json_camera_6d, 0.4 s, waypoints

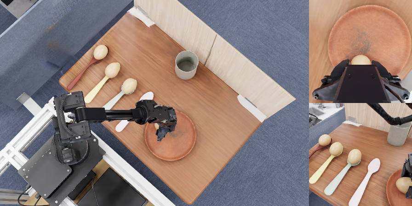R 28 69 1197, 3 25 97, -28 93 -23, 38. Camera 1210, -2 -25 -97
{"arm": {"position": [0.028, 0.069, 1.197], "rotation": [0.959, 0.263, -0.101, -0.280, 0.933, -0.228], "gripper": 0.038}}

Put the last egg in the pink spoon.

{"arm": {"position": [0.017, 0.058, 1.174], "rotation": [0.978, 0.194, -0.074, -0.206, 0.949, -0.239], "gripper": 0.031}}
